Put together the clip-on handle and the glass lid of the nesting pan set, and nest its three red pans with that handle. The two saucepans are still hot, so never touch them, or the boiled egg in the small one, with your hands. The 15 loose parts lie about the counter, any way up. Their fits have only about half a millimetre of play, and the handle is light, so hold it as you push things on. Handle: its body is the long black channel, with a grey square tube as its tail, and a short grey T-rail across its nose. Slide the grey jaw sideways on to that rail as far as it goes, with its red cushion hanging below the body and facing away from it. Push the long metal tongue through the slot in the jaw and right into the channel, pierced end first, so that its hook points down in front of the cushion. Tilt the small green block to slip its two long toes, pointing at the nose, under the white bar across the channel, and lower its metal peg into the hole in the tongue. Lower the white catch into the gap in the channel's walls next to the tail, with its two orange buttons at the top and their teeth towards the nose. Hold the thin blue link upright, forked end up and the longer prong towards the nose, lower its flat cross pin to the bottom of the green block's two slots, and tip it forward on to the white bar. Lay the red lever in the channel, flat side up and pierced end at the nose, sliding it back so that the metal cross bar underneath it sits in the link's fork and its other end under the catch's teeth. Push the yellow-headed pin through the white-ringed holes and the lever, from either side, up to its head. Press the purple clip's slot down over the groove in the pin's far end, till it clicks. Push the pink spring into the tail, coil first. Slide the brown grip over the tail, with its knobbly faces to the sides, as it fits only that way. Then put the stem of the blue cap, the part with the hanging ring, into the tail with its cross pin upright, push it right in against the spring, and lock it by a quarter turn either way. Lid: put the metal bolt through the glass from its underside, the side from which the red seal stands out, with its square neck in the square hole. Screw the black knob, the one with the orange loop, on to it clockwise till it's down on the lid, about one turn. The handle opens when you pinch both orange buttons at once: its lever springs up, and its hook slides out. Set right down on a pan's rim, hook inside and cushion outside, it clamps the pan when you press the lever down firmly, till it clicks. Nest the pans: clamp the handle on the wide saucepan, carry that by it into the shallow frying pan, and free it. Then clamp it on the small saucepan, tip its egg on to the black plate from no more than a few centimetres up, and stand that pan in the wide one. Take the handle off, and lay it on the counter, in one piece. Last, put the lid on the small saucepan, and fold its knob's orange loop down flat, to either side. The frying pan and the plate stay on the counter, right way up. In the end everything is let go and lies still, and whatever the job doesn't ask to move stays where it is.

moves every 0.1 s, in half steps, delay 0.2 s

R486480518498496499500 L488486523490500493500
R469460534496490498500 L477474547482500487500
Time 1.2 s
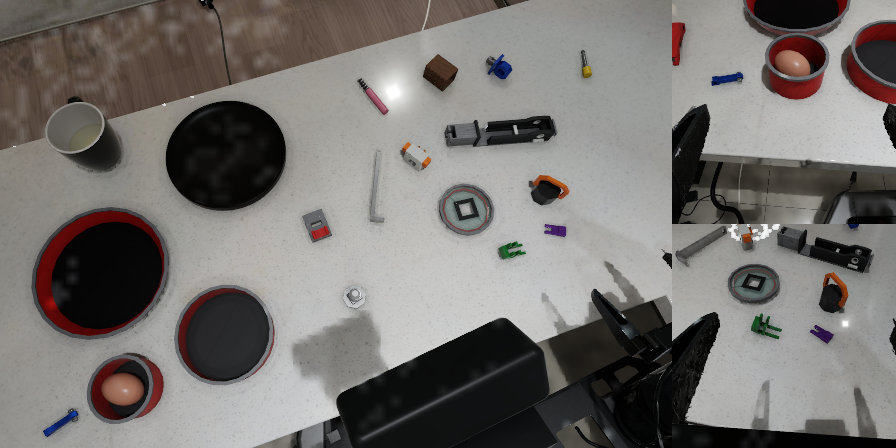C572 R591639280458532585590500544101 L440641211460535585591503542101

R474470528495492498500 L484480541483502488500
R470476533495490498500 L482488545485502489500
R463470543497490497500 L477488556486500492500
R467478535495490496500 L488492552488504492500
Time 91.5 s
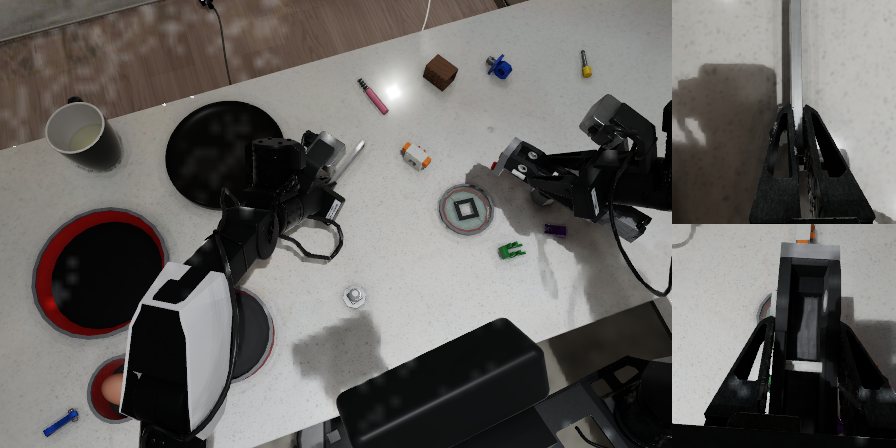C572 R567639314438567541564514576034 L500676326540573556581500441006

L498504499
L498504499
L498506499
L498504499
hold
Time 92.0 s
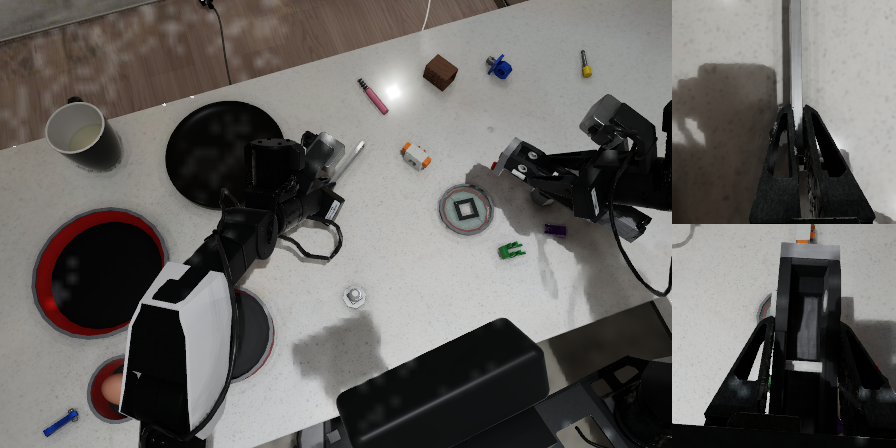C572 R567639314438567541564514576034 L499677326540572556581500441006

hold
L498502499500502500521
L498502499500502500521
L500502500500500500516
hold
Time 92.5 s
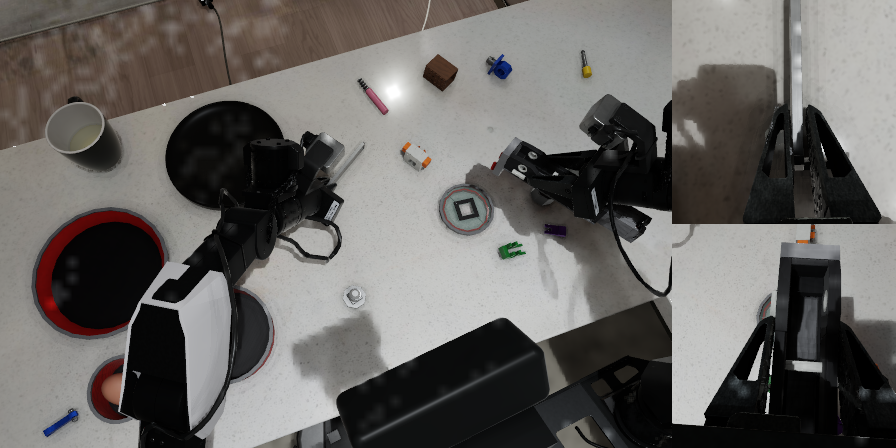C572 R567639314438567541564514576034 L499677326541572556580500441024

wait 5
L496492498
L494486495
L490478489
L487468485
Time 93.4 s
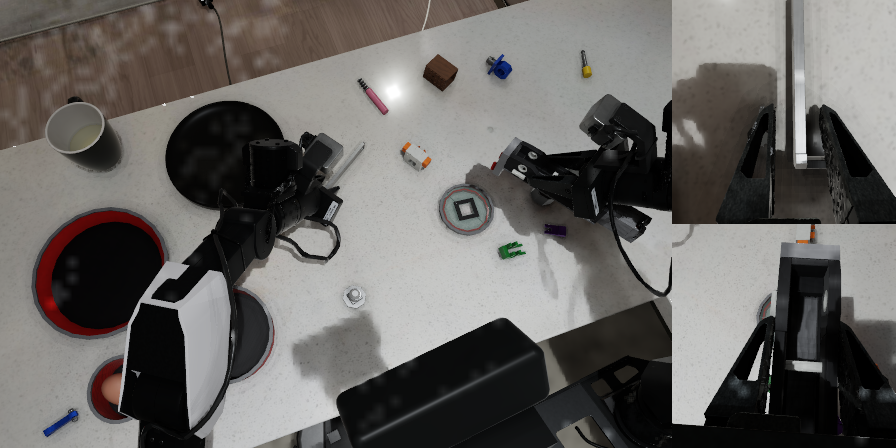C572 R567639314438567541564514576034 L499677325541573555580500441025

L481458478
L474454471
L480466480
L490482493
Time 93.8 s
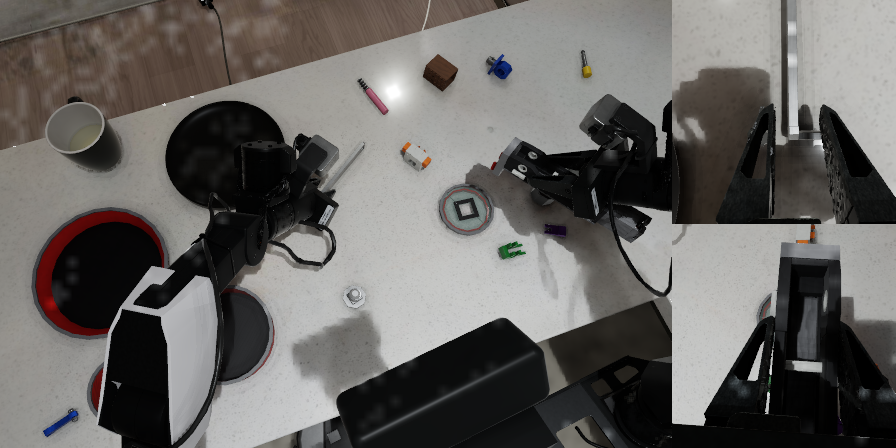C572 R567639314438567541564514576034 L496671321541573555580500440025

L498496499
L499504497
hold
hold
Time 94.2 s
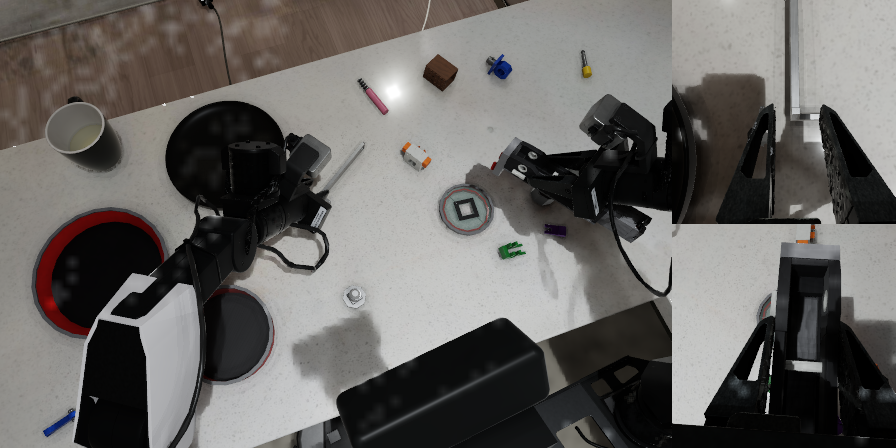C572 R567639314438567541564514576034 L495668321541572556581500441025

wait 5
L502492501493488490500
L504486500489478482500
L504482500485474480500
L503480499485474480500
L501478503487472479500
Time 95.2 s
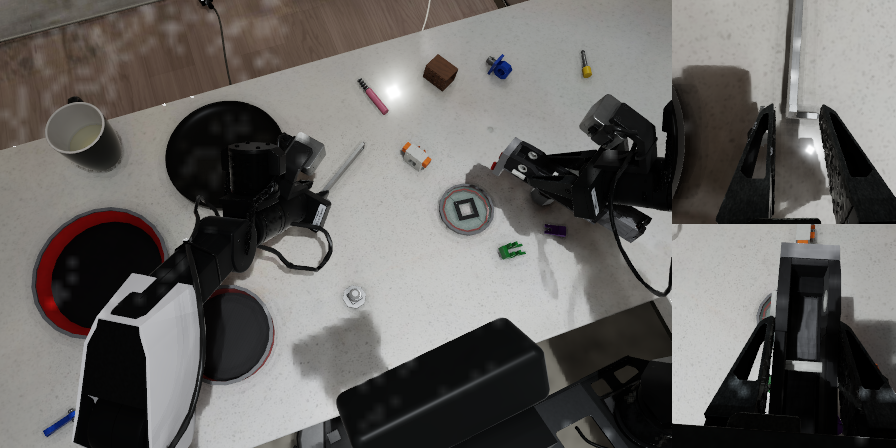C572 R567639314438567541564514576034 L495669320541573555587488452025

L502478501487472479500
L504480500485474480500
L504482500485474480500
L504484502487474481500
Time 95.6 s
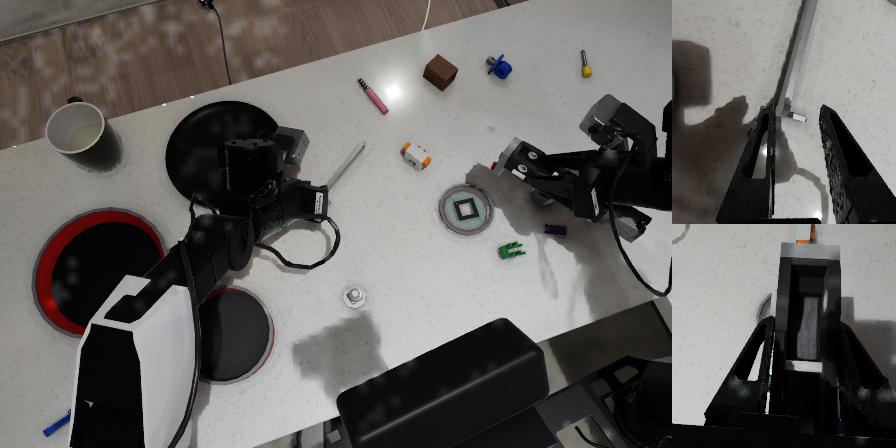C572 R567639314438567541564514576034 L494666320541573555591470472025

L502486501487474481500
L502484501487474481500
L502484501486474478500
L504484502486472478500
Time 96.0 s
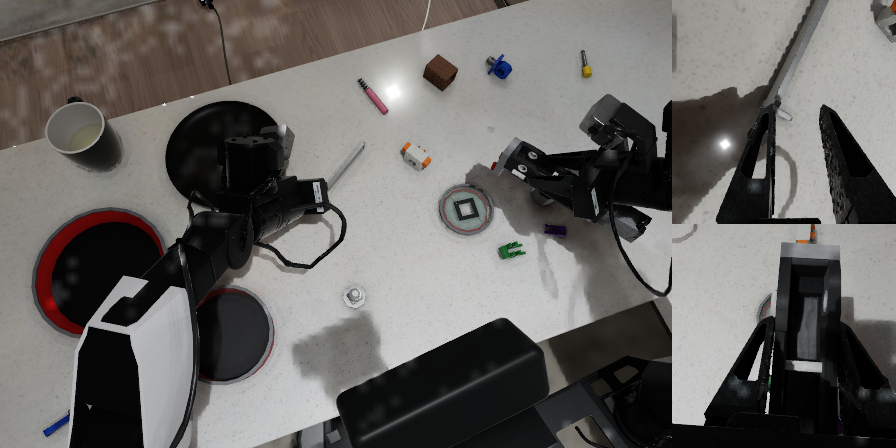C572 R567639314438567541564514576034 L494665320541573555589455494025

L502486501487472481500
L503486499487474481500
L504486500485474480500
L503488499485474480500
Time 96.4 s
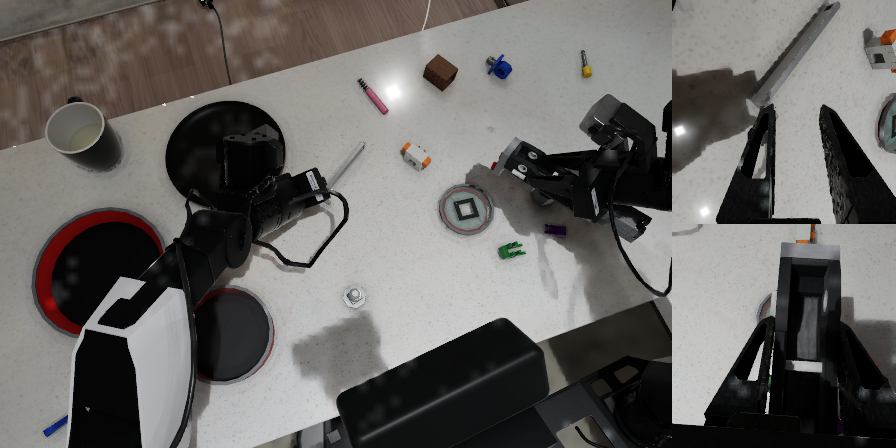C572 R567639314438567541564514576034 L494663320541573555580442517025

L504490500487474479500
L504492500485474480500
L503490499485474480500
L504492500485474480500
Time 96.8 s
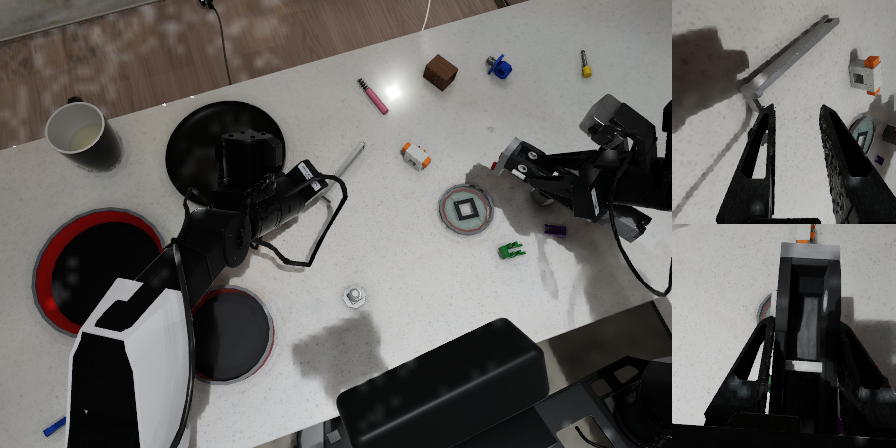C572 R567639314438567541564514576034 L494662320541573555565435539025

L504492502487474479500
L504492500487474479500
L503492499485472480500
L503492499485472480500
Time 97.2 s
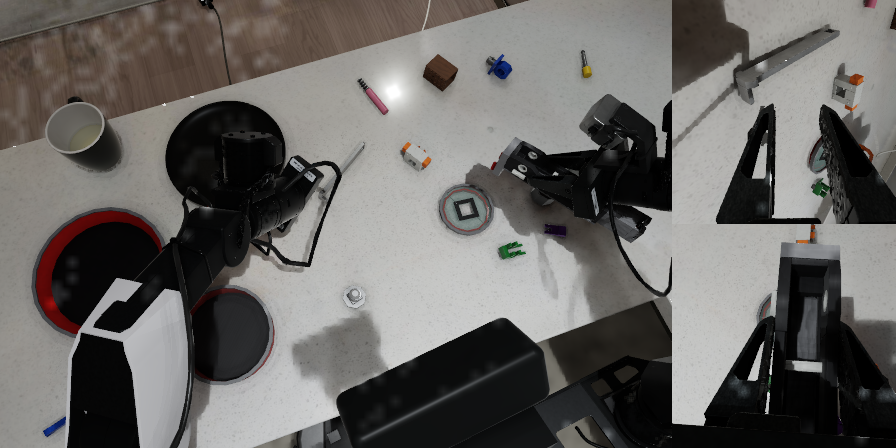C572 R567639314438567541564514576034 L494662320541573555545431557025

L503494499485474480500
L503494499487474481500
L503496499485474480500
L503494499485474480500
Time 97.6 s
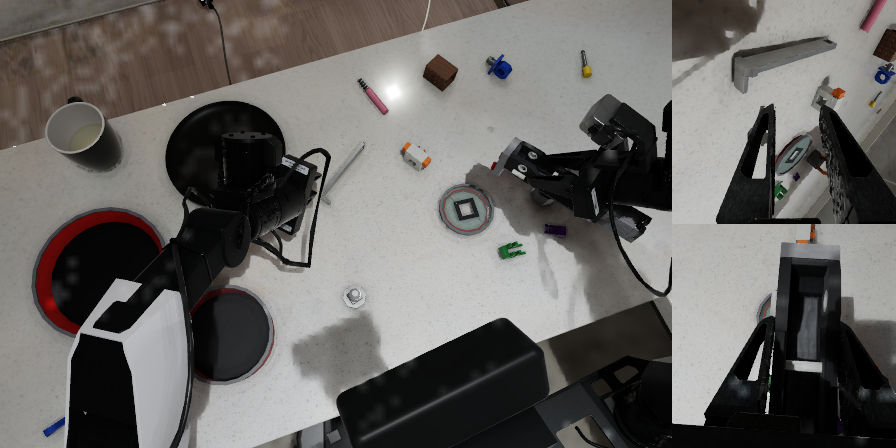C572 R567639314438567541564514576034 L494662320541573555523434572025

L503494499485474480500
L503496499487472481500
L502496501487472481500
L502496501485474480500
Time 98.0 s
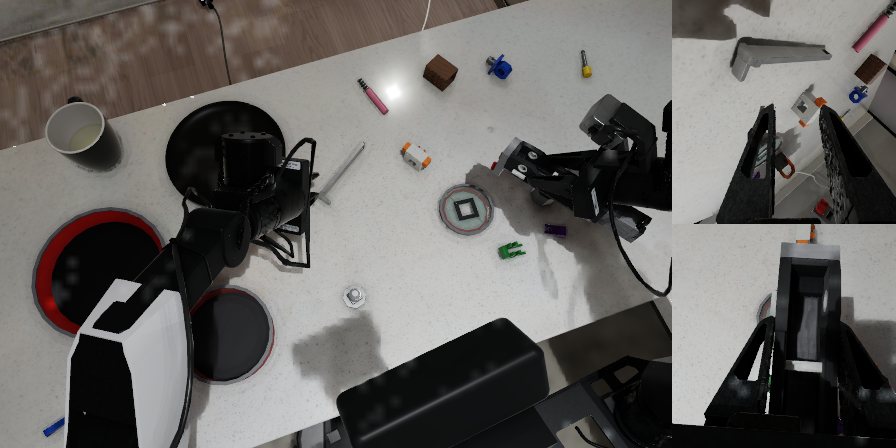C572 R567639314438567541564514576034 L494662320541573555498441581025

L503498499486474478500
L500502500485474480500
L500504500485474480500
L501504498485472480500
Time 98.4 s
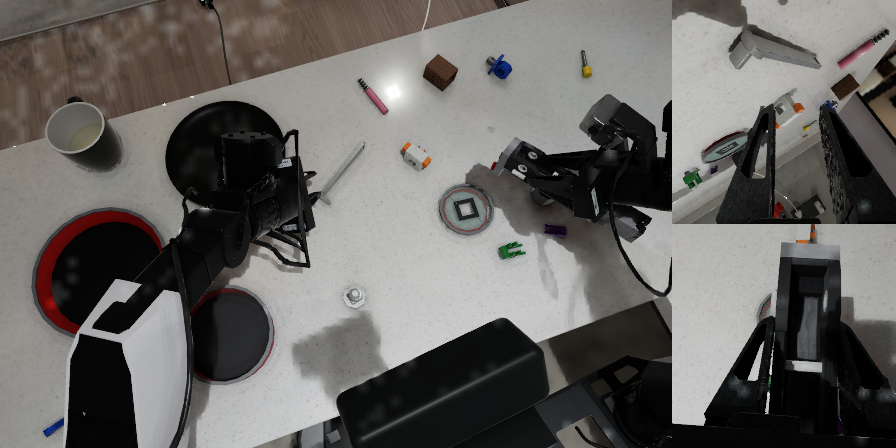C572 R567639314438567541564514576034 L494662320541573555474452583025

L503504499485472480500
L503504499485474480500
L502504501485474480500
L503508499485474480500
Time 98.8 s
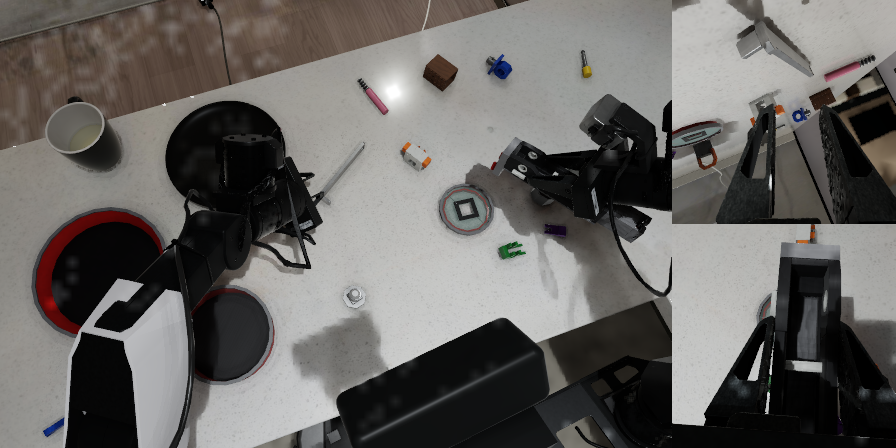C572 R567639314438567541564514576034 L494663319541573555451467581025

L501510498485474480500
L501510498485472480500
L500510500485472480500
L500512500485474480500
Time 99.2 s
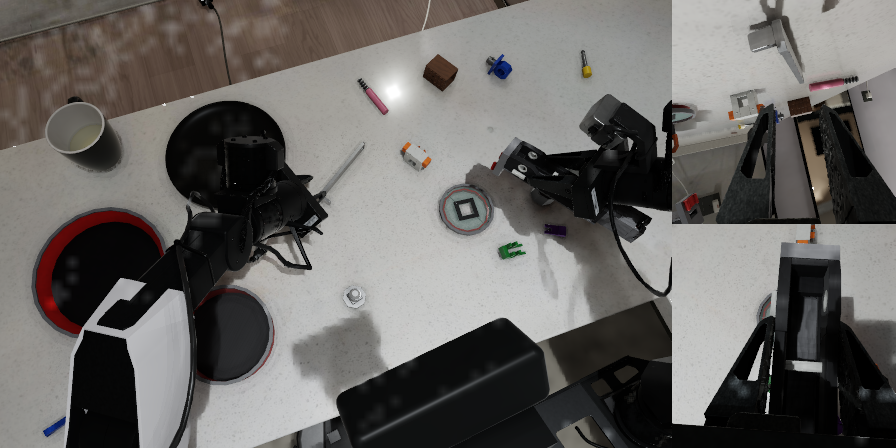C572 R567639314438567541564514576034 L494664319541573555432484572025

L500514500485474480500
L503514503490484489500
L506514505497496497500
L509512509
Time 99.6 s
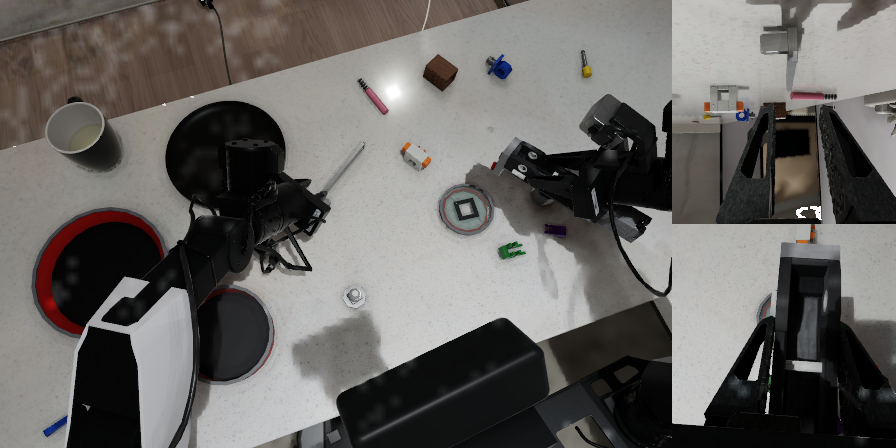C572 R567639314438567541564514576034 L494667319541573555420499560025

L510508511
L512506512
L511508509
L508506506
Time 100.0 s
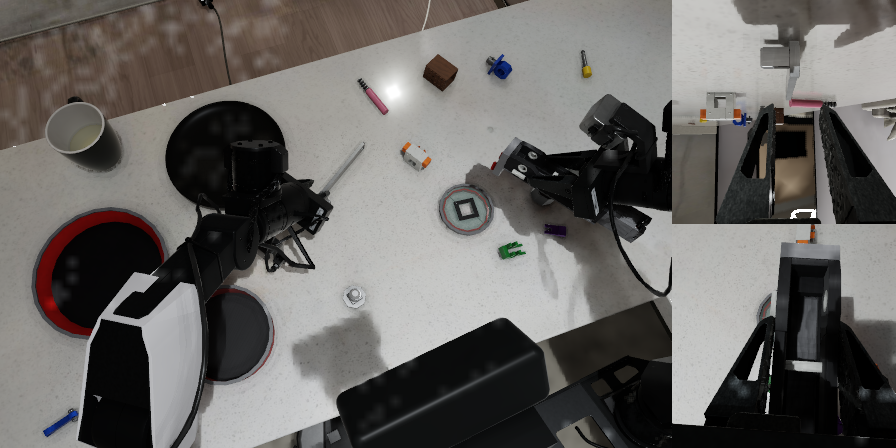C572 R567639314438567541564514576034 L495669321541573555420499560025

L505502502
L504498500
L504496500
L504496500
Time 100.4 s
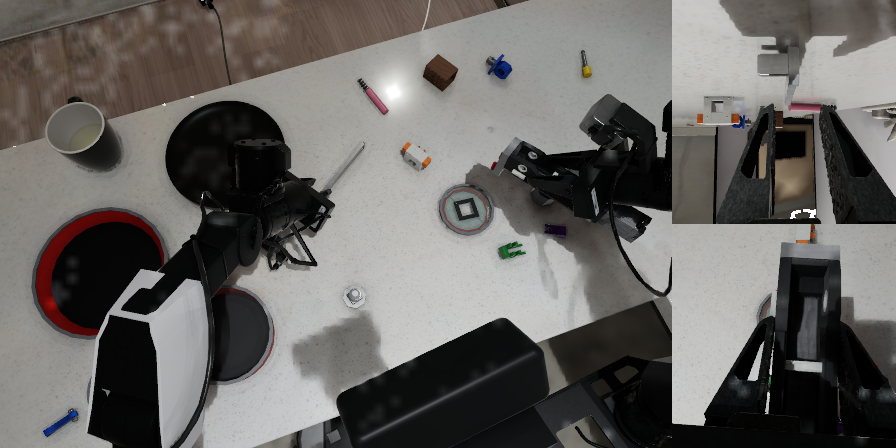C572 R567639314438567541564514576034 L496670322541573555420500560025

L504496500
L503496499
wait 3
L506514511500498500500
L511528520498496499500
L514534522
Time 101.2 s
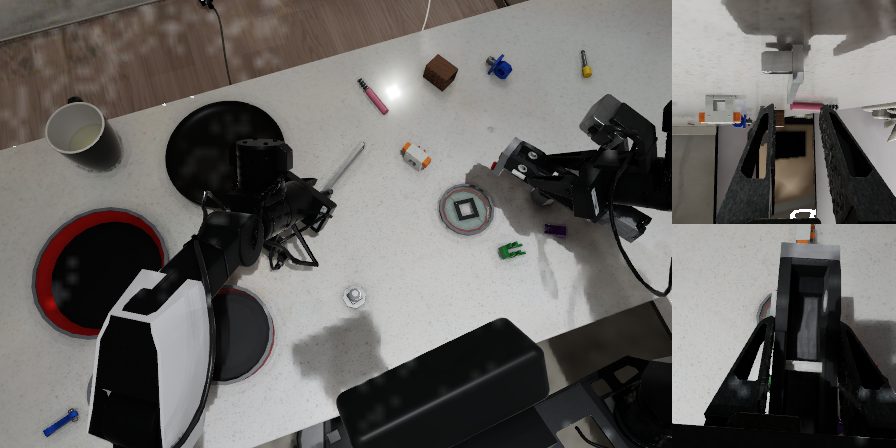C572 R567639314438567541564514576034 L496670322541572555420500560025

L515534515
L510522516
L509516515
L505510509
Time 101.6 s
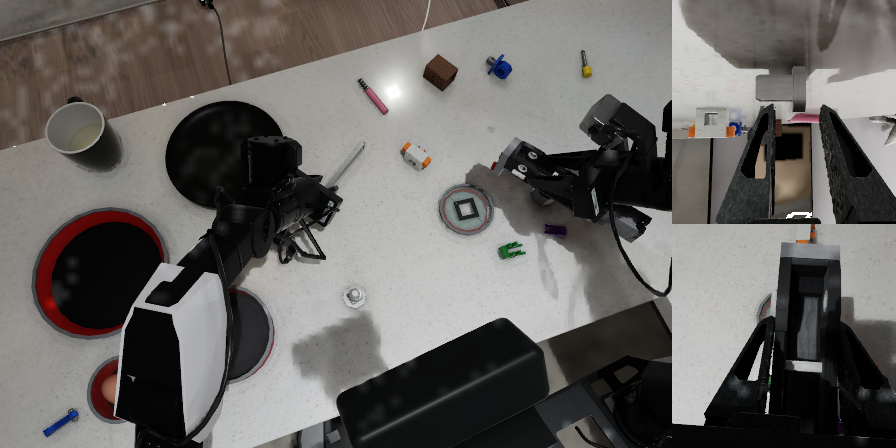C572 R567639314438567541564514576034 L499675326541573555419501559025

L503508503
L500502500500498500475
L499500502502498501475
L501498503502500501487
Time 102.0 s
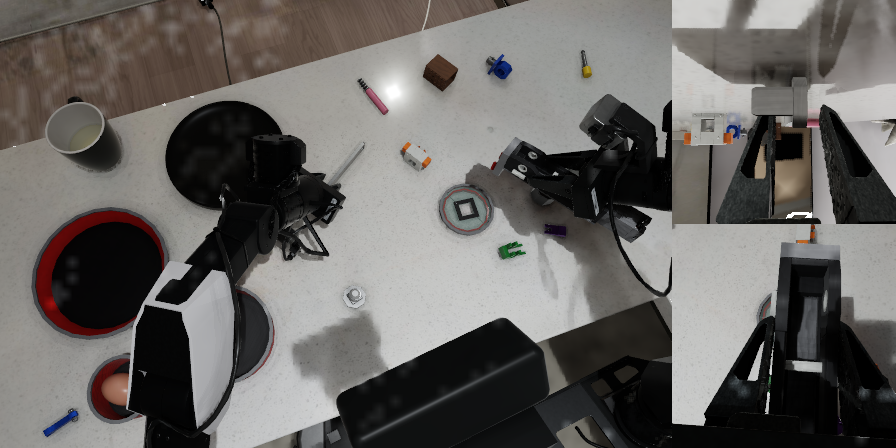C572 R567639314438567541564514576034 L499677327540573556419501558010

L500500500500500500495
L500500500500500500495
L500500500500500500495
L500500500
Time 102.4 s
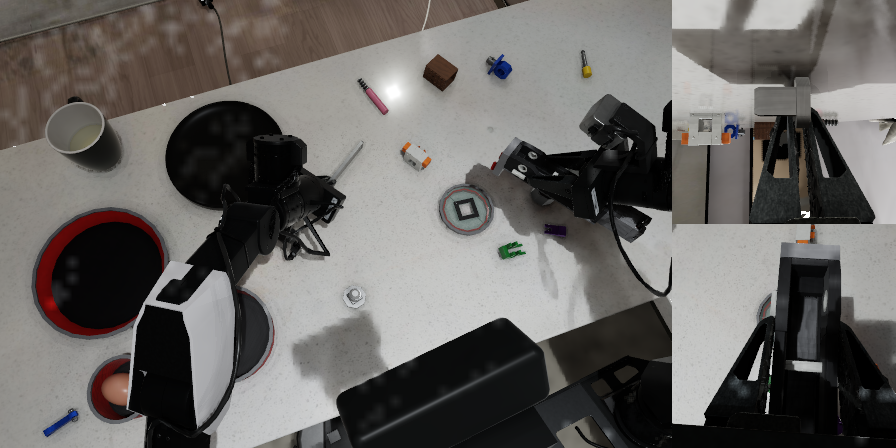C572 R567639314438567541564514576034 L499677327540573556419500558005

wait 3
L500484500
L500468500
L500458500
L499452506
L498466505
L498482504
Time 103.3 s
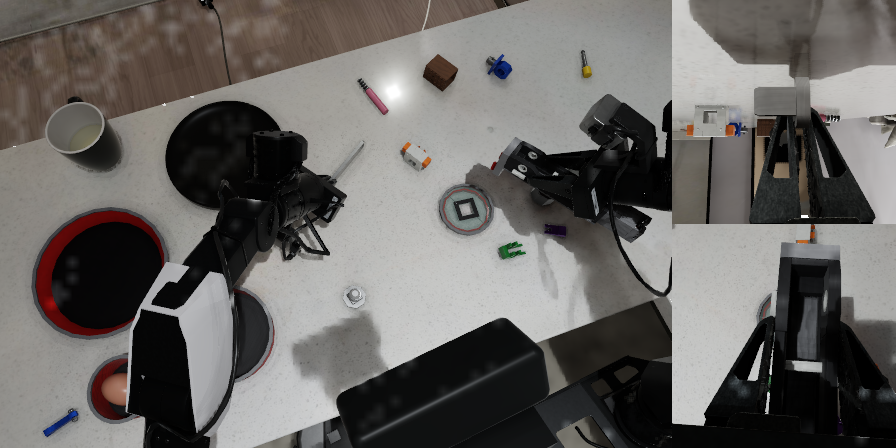C572 R567639314438567541564514576034 L499672327540574555419501559006

L499494502
hold
L499496502
L499496502
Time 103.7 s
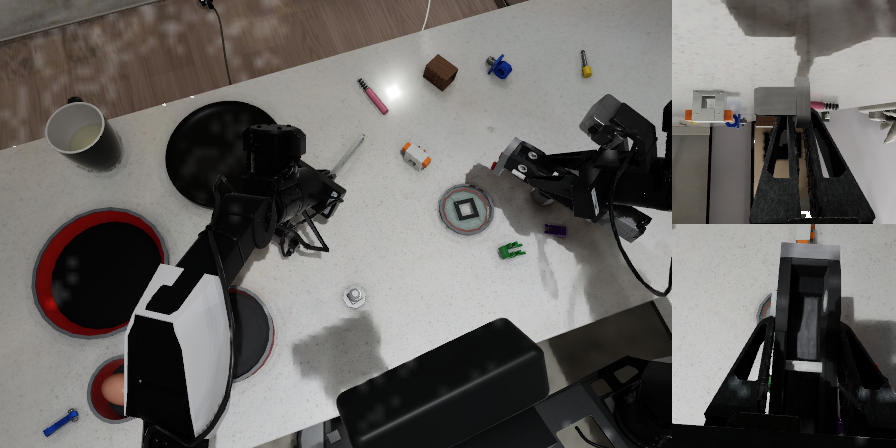C572 R567639314438567541564514576034 L499670327540573555419500558006

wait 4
R470508499503488499490 L495494506511508500495
R441516500505476498490 L491490511519516502495
R435516497504474500490 L489490510517514501495
R434518496504474502490 L484494510518514504495
R426518498504472500490 L486490511523518504495
R437516498504474500490 L488490508517514501495
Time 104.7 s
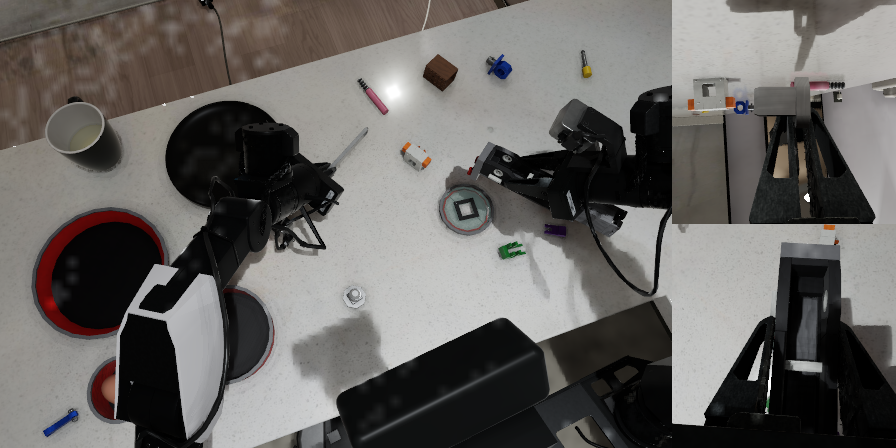C572 R557641314433566534553511584034 L499667329545566560426491566006

R435518497504474502490 L485488509519512502495
R431520497505472502490 L486486507523514504495
R437516498505476502490 L487490505518512504495
R437520498504476502490 L485490504518512504495
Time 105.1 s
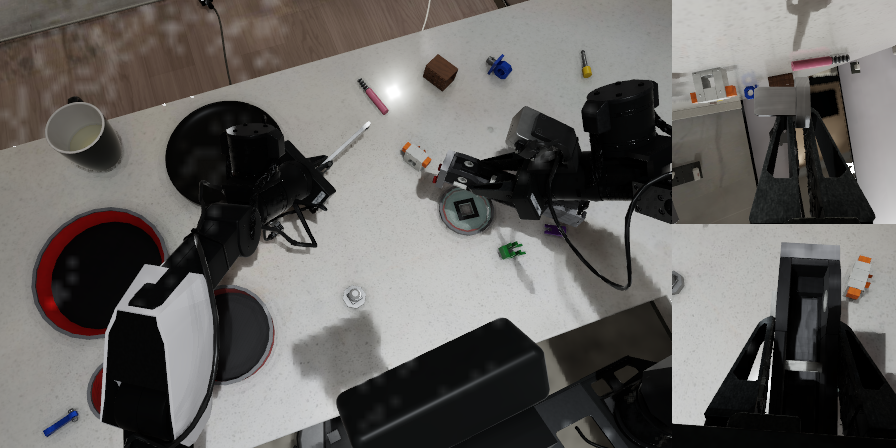C572 R543644314427564523535507593034 L497664331551557564434478572006

R429520497506474501490 L487486505522514505495
R437514498505476502490 L486490502520510505495
R436520495504476502490 L486488502520510505495
R429522497505474502490 L487486501524514506495
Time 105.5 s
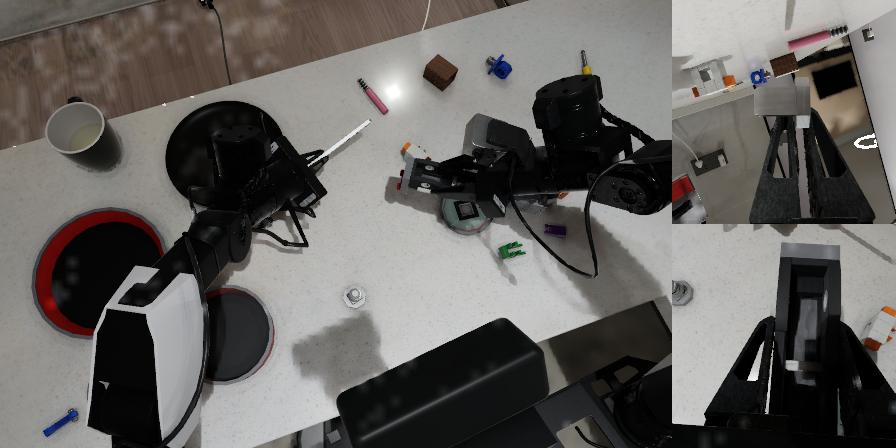C572 R533647314424563515522504597034 L496661332555550567441467573006

R437516494505476502490 L487488501519512506495
R468514494502486501490 L483486499521510507495
R489506495 L484480497527514508495
R495500498 L480478495531516509495
